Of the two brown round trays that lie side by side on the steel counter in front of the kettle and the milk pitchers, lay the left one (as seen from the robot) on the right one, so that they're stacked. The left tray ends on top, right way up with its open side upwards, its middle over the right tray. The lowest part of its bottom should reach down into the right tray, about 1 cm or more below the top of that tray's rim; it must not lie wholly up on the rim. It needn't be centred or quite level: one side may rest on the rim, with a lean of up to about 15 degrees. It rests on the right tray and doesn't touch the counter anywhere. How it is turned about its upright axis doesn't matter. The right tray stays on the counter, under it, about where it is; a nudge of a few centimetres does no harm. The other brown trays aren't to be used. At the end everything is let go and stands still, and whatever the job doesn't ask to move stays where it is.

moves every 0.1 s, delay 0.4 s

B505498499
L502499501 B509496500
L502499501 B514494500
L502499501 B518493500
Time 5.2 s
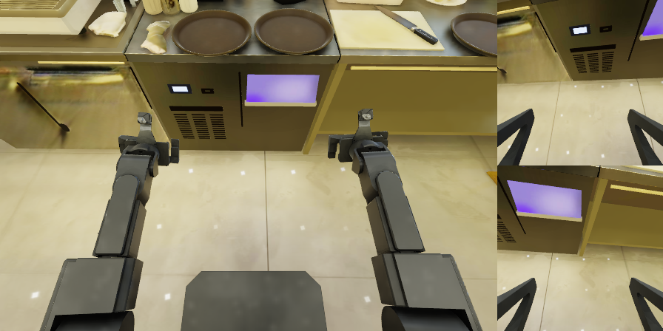C560 R574627347509553584599486499099e578603229 L432629344487555582598518504099e430603228

L502500501 B519492500
L502500501 B520492500
L502499501 B519492500
B519493500
B519493500
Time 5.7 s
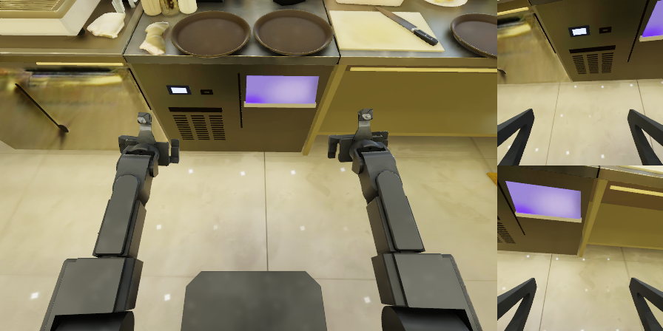C560 R574627347509553584599486499099e578603229 L432629344487555582598518504099e430603227

B519493500
B520492500
B520492500
B520492500
B520492500
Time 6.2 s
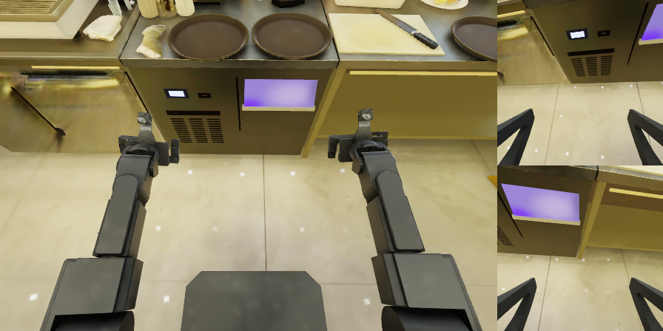C560 R574627347509553584599486499099e578603229 L432629344487555582598518504099e430603227

B519492500
B519492500
B519493500
B519493500
B520493500
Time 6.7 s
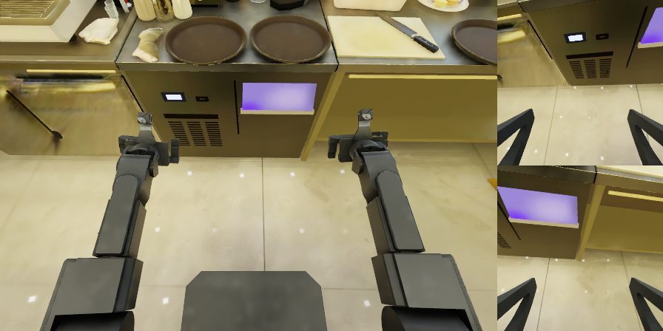C560 R574627347509553584599486499099e578603229 L432629344487555582598518504099e430603227

B520492500
B520492500
B520492500
B520492500
B519492500
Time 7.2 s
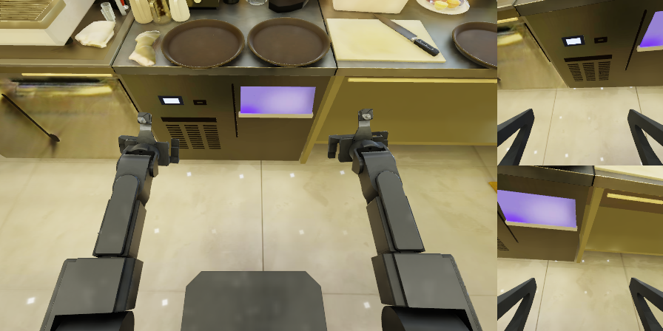C560 R574627347509553584599486499099e578603229 L432629344487555582598518504099e430603227

B519492500
B519492500
B519493500
B520493500
B520493500
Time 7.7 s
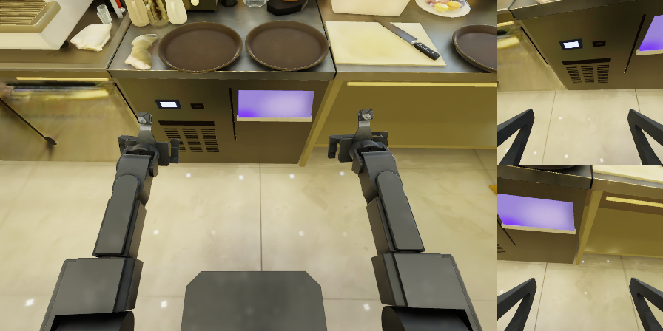C560 R574627347509553584599486499099e578603229 L432629344487555582598518504099e430603227

B520492500
B520492500
B519492500
B519492500
B519492500
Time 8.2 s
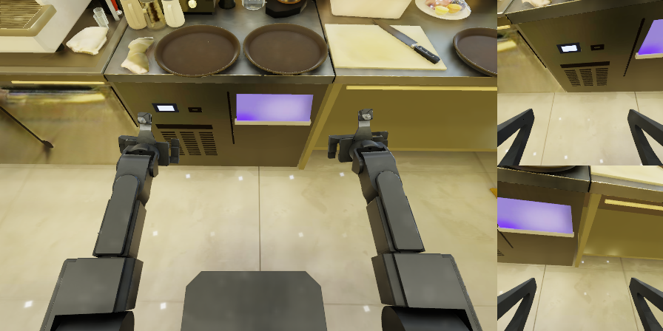C560 R574627347509553584599486499099e578603229 L432629344487555582598518504099e430603227

B519492500
B520492500
B520492500
B520493500
B520493500
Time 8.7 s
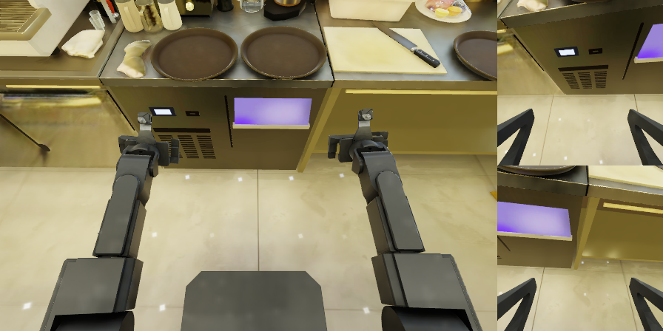C560 R574627347509553584599486499099e578603229 L432629344487555582598518504099e430603227

B519493500
B519492500
B519492500
B519492500
B520492500
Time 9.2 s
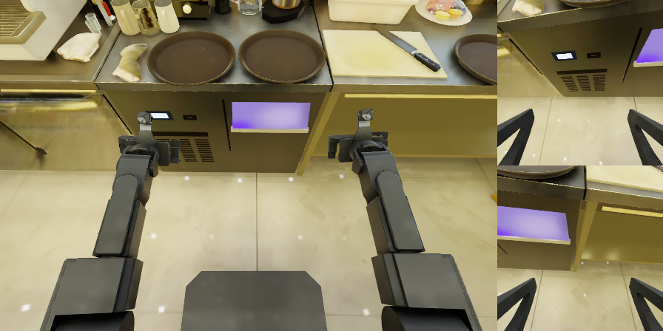C560 R574627347509553584599486499099e578603229 L432629344487555582598518504099e430603227

B520492500
B520492500
B520492500
B519493500
B519493500
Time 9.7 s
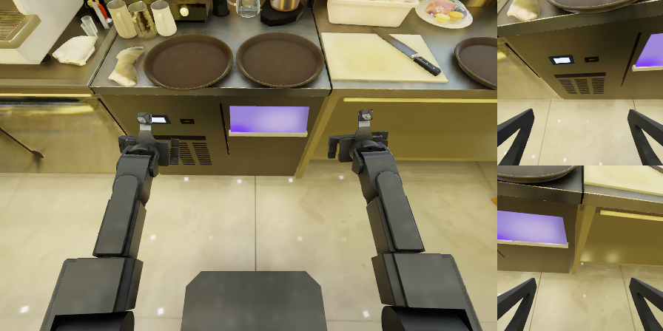C560 R574627347509553584599486499099e578603229 L432629344487555582598518504099e430603227

B519493500
B519492500
B520492500
B520492500
B520492500
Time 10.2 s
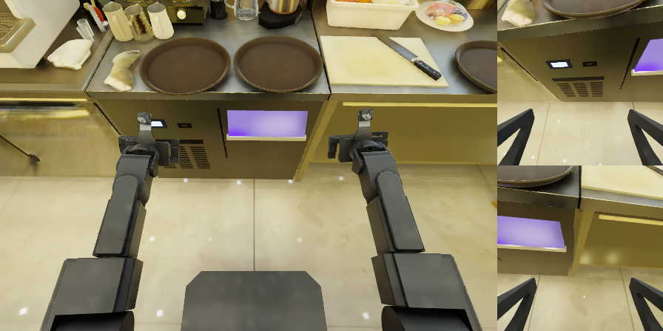C560 R574627347509553584599486499099e578603229 L432629344487555582598518504099e430603227

B520492500
B519492500
B519492500
B519493500
B519493500
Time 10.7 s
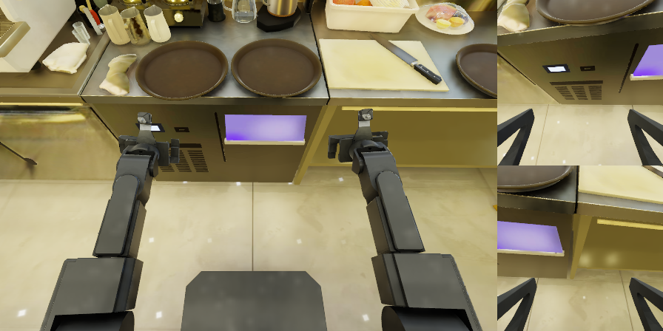C560 R574627347509553584599486499099e578603229 L432629344487555582598518504099e430603227

B520493500
B520492500
B520492500
B520492500
B519492500
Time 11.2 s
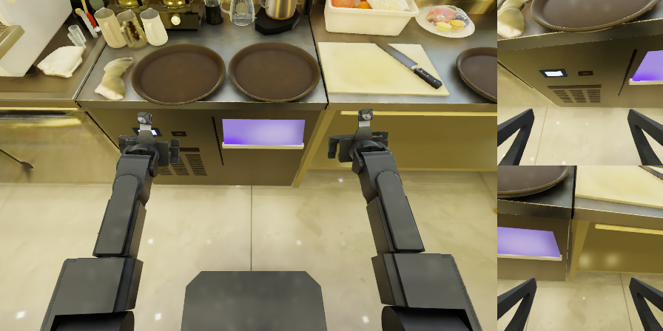C560 R574627347509553584599486499099e578603229 L432629344487555582598518504099e430603227

B519492500
B519492500
B519492500
B520493500
B520493500
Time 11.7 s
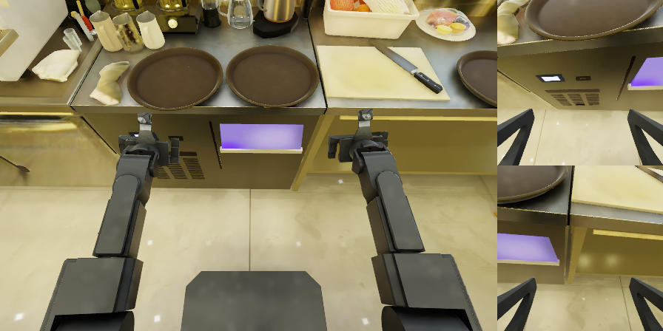C560 R574627347509553584599486499099e578603229 L432629344487555582598518504099e430603227

B520493500
B520492500
B515494500
B510496500
B505497500
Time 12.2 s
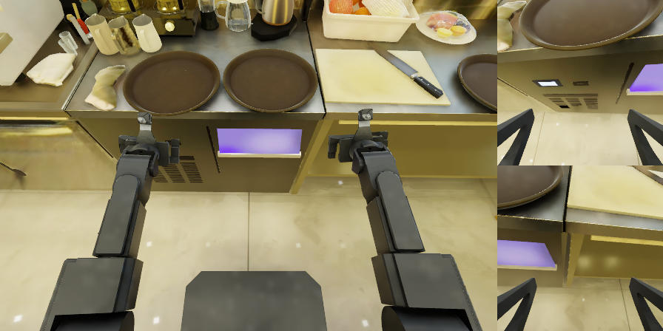C560 R574627347509553584599486499099e578603229 L432629344487555582598518504099e430603227

hold
hold
hold
hold
L499499503499505506460
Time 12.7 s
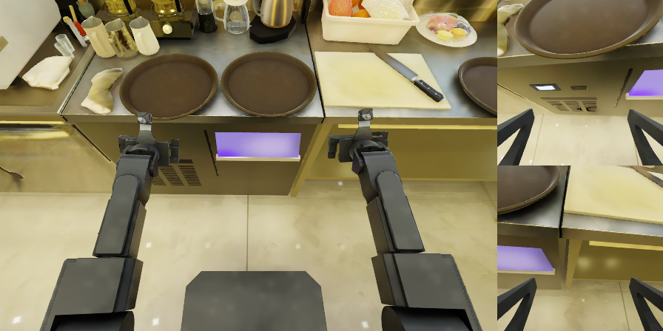C560 R574627347509553584599486499099e578603229 L432629344487555582598518504099e428602228

L497498505498511511460
L495497507498514515460
L488496510498512516467
L492497510498512515483
L496498510498513515494
L494498509497513515500
L492498509497513515500
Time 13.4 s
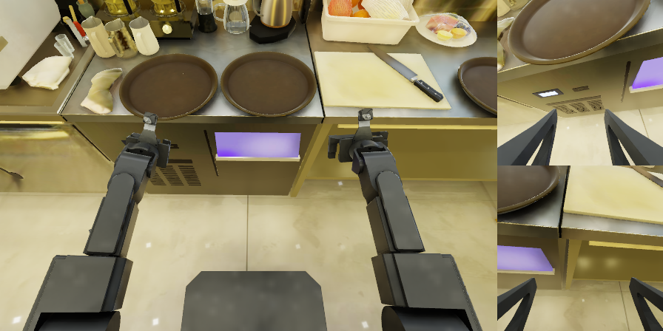C560 R574627347509553584599486499099e578603229 L432628346491556582594533488038e422600230

L492496510498513515500
L492498509498513515500
L492498509497513515500
L491498508497512515500
L491496510498512515500
